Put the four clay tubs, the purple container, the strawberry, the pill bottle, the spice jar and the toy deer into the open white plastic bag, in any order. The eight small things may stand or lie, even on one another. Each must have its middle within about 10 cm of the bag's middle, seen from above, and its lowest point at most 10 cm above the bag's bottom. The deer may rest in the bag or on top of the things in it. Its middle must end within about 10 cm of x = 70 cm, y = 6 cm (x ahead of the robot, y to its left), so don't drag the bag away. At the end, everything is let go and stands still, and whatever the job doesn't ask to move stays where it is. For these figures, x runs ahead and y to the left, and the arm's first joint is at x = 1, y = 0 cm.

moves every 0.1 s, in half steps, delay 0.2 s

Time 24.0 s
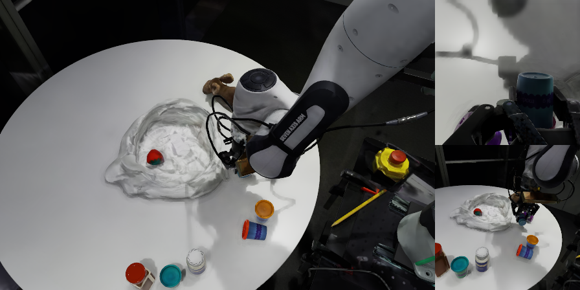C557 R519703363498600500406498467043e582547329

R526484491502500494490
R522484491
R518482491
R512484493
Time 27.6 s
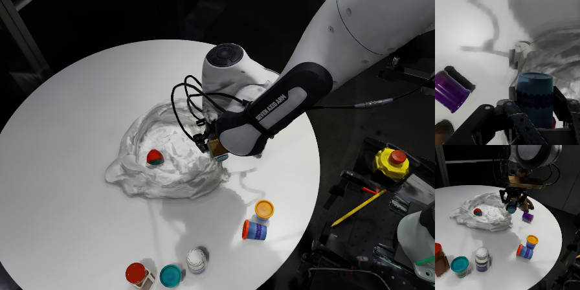C557 R501693371498600502407499464043e580549329

R412494540496488496490
R410494540498488496490
R410494538498488496490
R410498538498488496490
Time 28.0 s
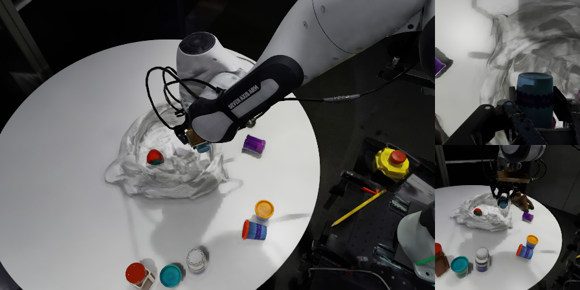C557 R488691377498600501408499460043e574555332

R408500538498488496490
R406504538496488496490
R406508540496488496490
R404516540496490496490
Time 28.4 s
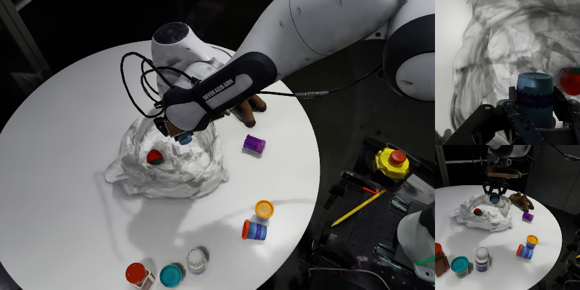C557 R476690382498600502410499456043e568562335

R404524540498490496490
R427522529498492496490
R429536527498492496490
R431546525498492496490
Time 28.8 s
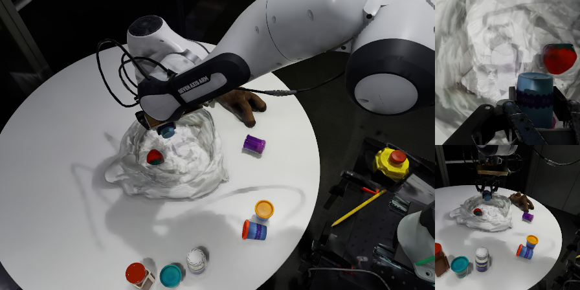C557 R463691388499600501411500454043e561573339

R445538520496492498490
R455550516496492498490
R466556511496494498490
R474550505498494498490
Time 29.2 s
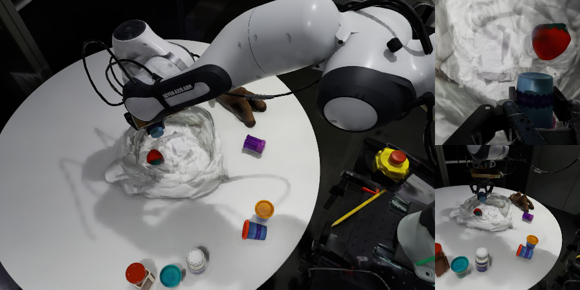C557 R455697392499600501412500452043e556586341

R482546501
R488540497
R494532496
R494522496
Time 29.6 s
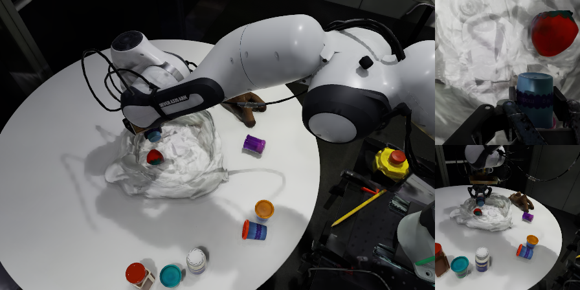C557 R452705393500600501412500452043e554595343

R496516496
R498514494
R500514494
R500512494
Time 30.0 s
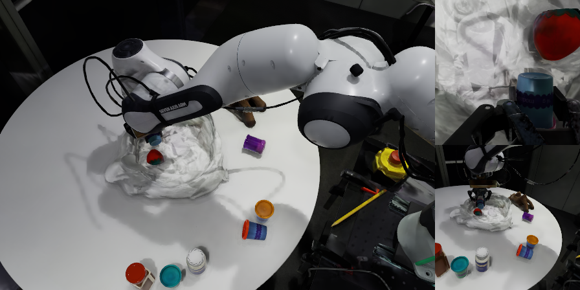C557 R452709393500600501413501452043e553599343

R500508494
R502504492
R500502494
R500500494
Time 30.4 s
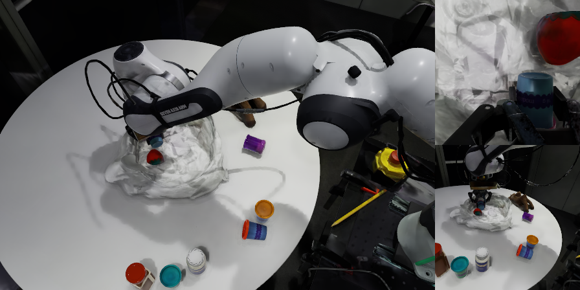C557 R453711393501600501413501452043e553600343

R500500492
R500502492
R500502492498496502515
R502502494498496502515
R504500496498498500515
